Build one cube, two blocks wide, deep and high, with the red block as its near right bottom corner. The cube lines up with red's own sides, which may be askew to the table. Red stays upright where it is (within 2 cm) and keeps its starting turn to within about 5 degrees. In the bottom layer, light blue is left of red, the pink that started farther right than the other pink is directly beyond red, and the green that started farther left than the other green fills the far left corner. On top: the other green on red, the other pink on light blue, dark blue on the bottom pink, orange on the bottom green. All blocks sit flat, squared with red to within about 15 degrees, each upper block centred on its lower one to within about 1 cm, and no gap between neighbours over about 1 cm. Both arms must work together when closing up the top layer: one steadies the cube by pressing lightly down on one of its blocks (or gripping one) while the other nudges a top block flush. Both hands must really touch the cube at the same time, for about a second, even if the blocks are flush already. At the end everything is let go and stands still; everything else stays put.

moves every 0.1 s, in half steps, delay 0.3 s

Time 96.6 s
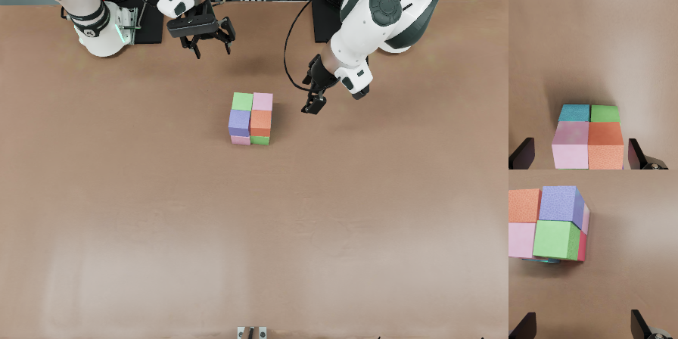C571 R469709408519596477402519499088e361589464 L532711375470595502492500400088e614590456

R499478513 L498502497
R497486507 L496502498
R495496503 L496502498
L496502498
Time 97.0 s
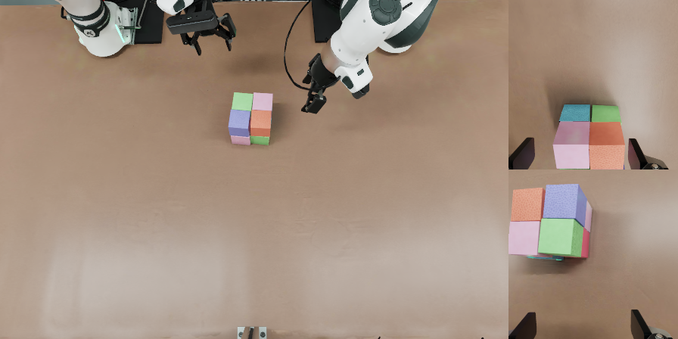C571 R470706410521595478402521501088e359589465 L532711375470595502492500400088e614590457

R501506497 L496502498
R502506496 L496502498
R504504495 L496502498
R504502495 L496502498
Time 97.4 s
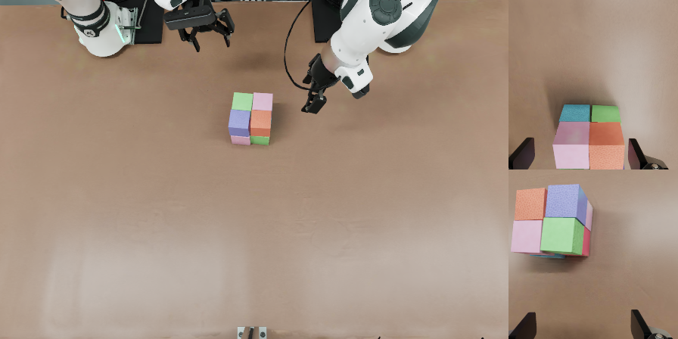C571 R469705411521595478402522500088e357589466 L532711375470595502492500400088e614590457

R504502495 L496502498
R504502495 L496502498
R504502495 L496502498
R504502495 L496502498
R514510496497502502460 L496502498
R523518495495502503460 L496502498
R544534495488504508460 L495502496
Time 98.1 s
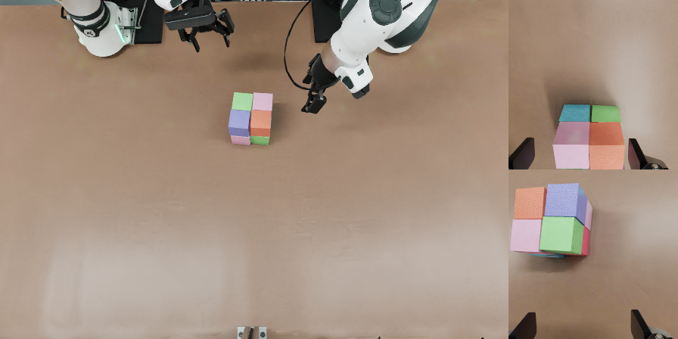C571 R469705411521595478402522500088e357589466 L532711375470595502492500400088e614590457

R565550494483506511460 L495500496
R581560493479508511470 L495498496
R590568492479506511481 L495498496
R593570490478506514495
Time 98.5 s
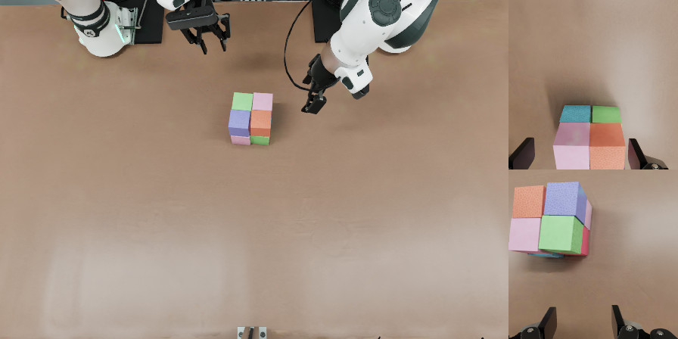C571 R470706412519595476402520500050e360590466 L532711375470596502492500400088e614590456

R594572487478508514500
R603574486475510513500
R613578487472510516500
R617588487471510514500
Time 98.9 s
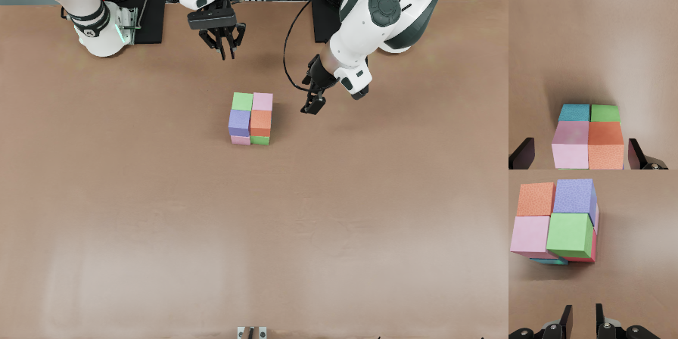C571 R480715413512593466401513501025e374591460 L532711374470595502492500400088e614590456

R620594487471508514500
R609600478473508510500
R595604467475506509500
R574600453479504504500
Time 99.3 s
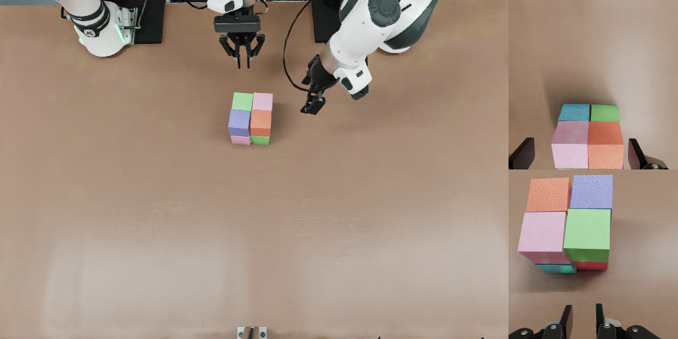C571 R491725412503589455400505504025e392597451 L532711374470595502492500400088e614590456

R558592442482504502500
R539582439486502500500
R529572438487502499500
R523556450488500496500
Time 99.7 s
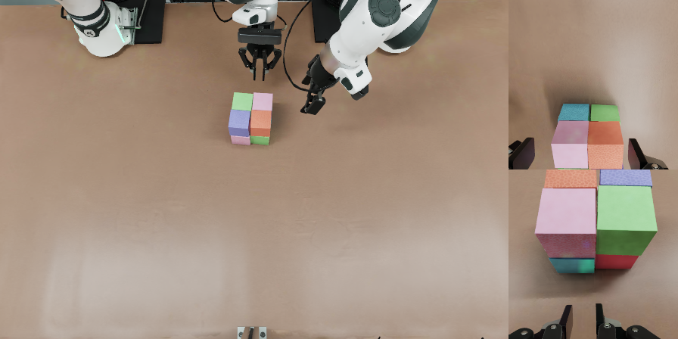C571 R502740409496585448400499506025e410609444 L532711374470595502492500400088e614590456

R522544460491498494500
R523528476493498493500
R522516486493498493500
R522508490493498493500
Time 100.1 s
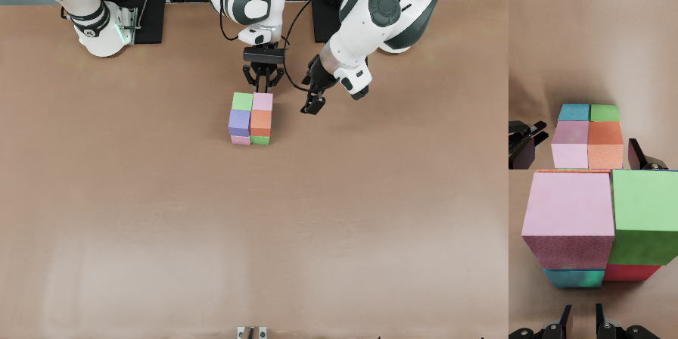C571 R503751401493584446400496508025e417617440 L532711374470595502492500400088e614590456

R522504493493496493500
R520504494493496493500
R518506495493496493500
R515508497494498494500
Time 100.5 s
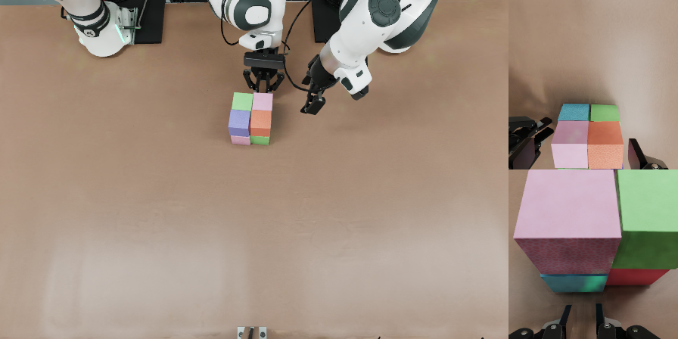C571 R503753399492584446400496508025e418618439 L532711374470595502492500400088e614590456

R512508500
R509504499
R506500498
R502498496
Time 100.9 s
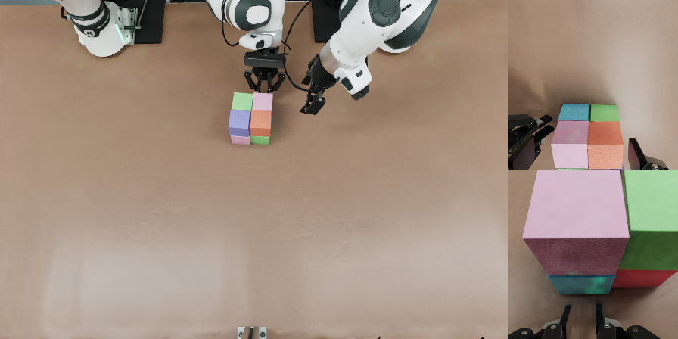C571 R505753399495582443400499507025e419619439 L532711374470595502492500400088e614590456

R501496497
R497498499
hold
hold
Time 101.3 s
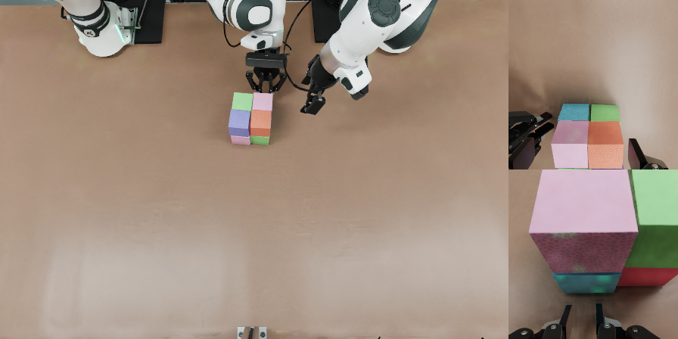C571 R506754399496582443400500507025e419620439 L532711374470595502492500400088e614590456

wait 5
R496498498
R497498495
R496498491
R496498486
R497498481
R497498476
R498498478
R499498479
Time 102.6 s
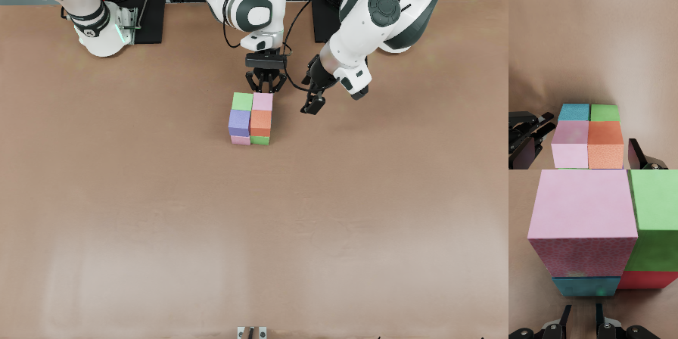C571 R506753398496582443400500508025e419620439 L532711374470595502492500400088e614590456

R498498482
R500498486
R501498487
R501498487
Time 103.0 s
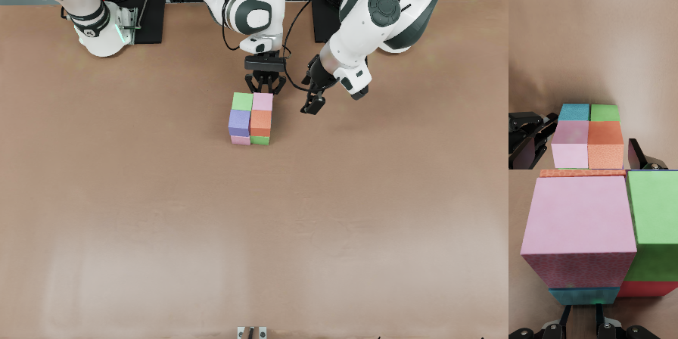C571 R505754396496582442400500508025e419620439 L532711374470595502492500400088e614590456

R502498489
R502498489
R502498489
R502498489
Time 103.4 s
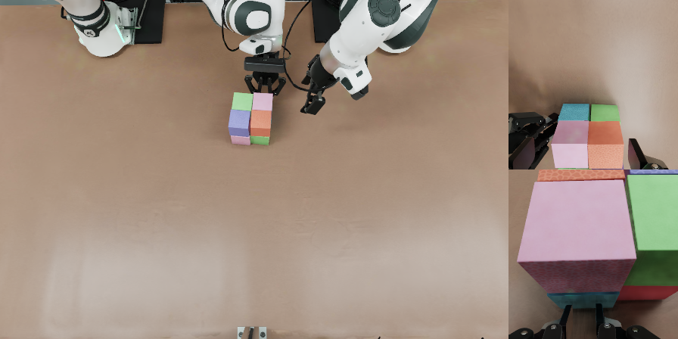C571 R505754395496582442400501508025e419620439 L532711374470595502492500400088e614590456

R502498489
R502498489
R502498492
hold
R503498512
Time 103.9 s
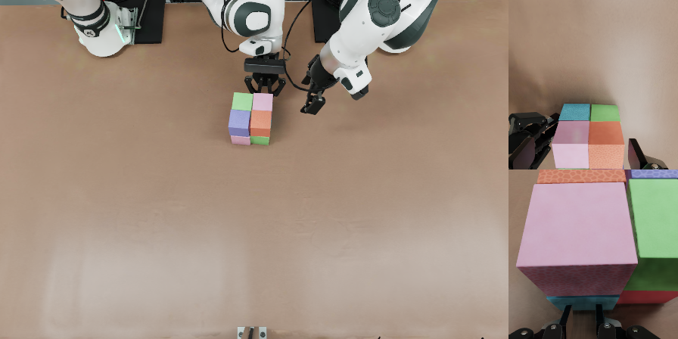C571 R505753394496582442400500508025e419620438 L532711374470595502492500400088e614590456

R503498527
R504494543
R501490554
R498466563
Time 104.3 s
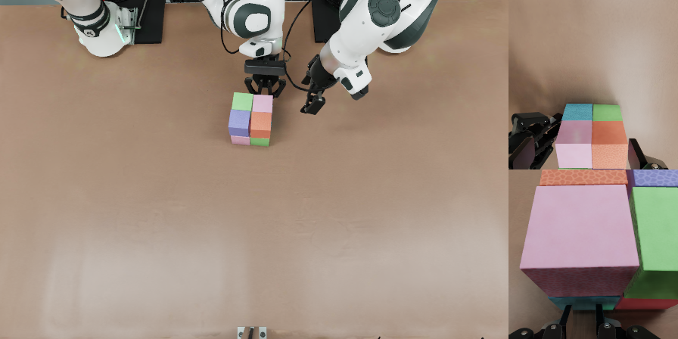C571 R506753393496582443400500507025e419620438 L532711374470595502492500400088e614590456

R492442569
R481412567501506502540
R468390565504508502540
R444376553511508502540
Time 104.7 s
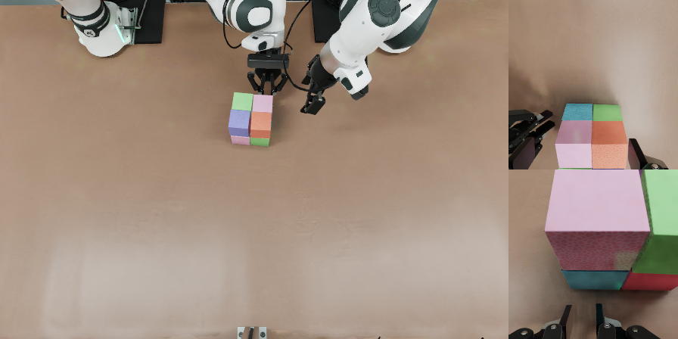C571 R508752399498583444400500504025e419619439 L532711374470595502492500400088e614590456

R420370542518508503540
R406374532521506503537
R399380524524506504525
R411406524520504501513
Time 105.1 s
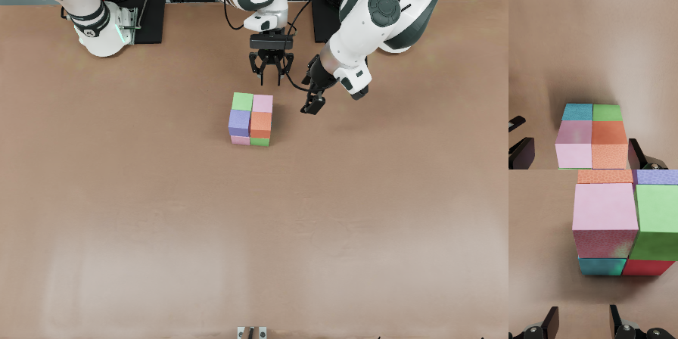C571 R510739407499584446400502504058e413613443 L532711374470595502492500400088e614590456

R426432526517504501500
R445464526513504501500
R460488526510504501500
R470502524508504502500
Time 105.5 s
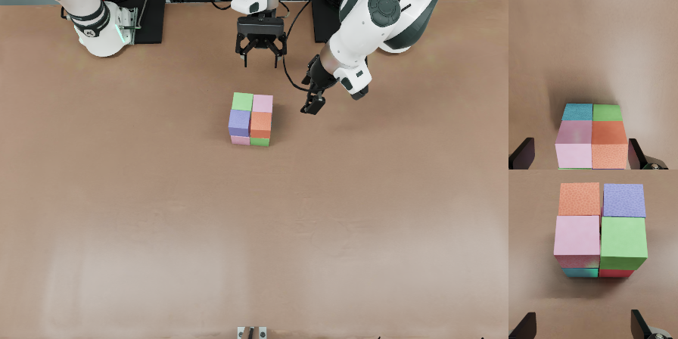C571 R502722408498588453400501505088e401602446 L532711374470595502492500400088e614590456

R475506521508504502500
R477502520507504500500
R480500517507504500500
R484498515504504500500
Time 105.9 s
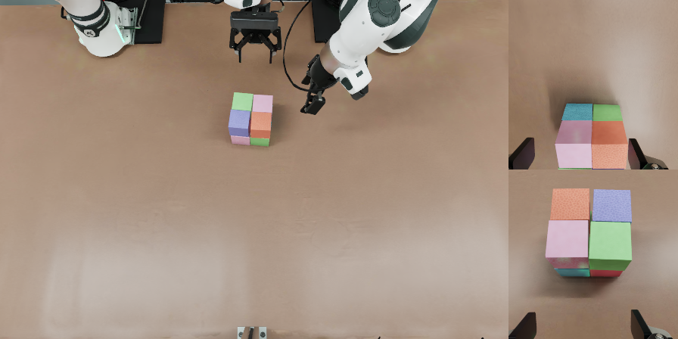C571 R498719409498589455400500505088e396599448 L532711374470595502492500400088e614590456

R485494510
R490492506
R494494502
hold
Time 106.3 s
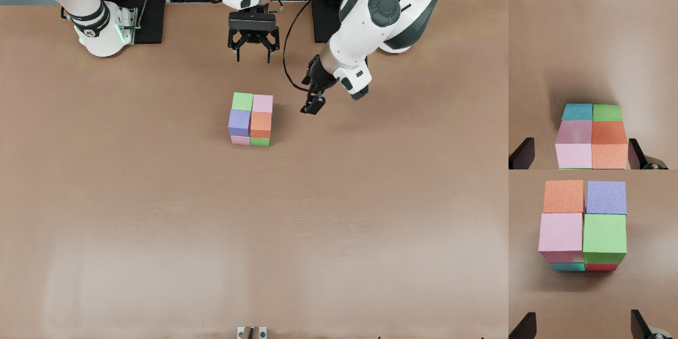C571 R497720411497590457400500507088e395599449 L532711374470595502492500400088e614590456

hold
R503504501
R504504500
R504504500
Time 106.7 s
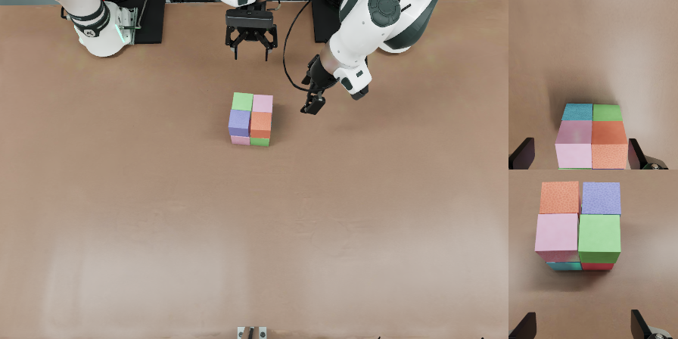C571 R495719412497590457400500507088e394598450 L532711374470595502492500400088e614590456

R504504500
R504504500
R504504500
R504504500
R504504500
R504504500
R504504500
R504504500
R504504500
R504502500
R504502500
R504500500
R504500500
R503498498
hold
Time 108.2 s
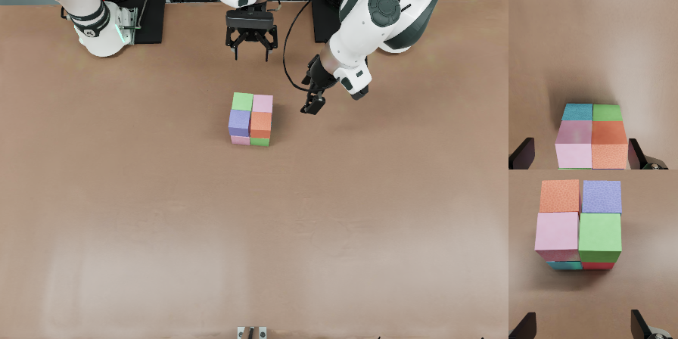C571 R495719412497591458400500507088e394598449 L532711374470595502492500400088e614590456

done
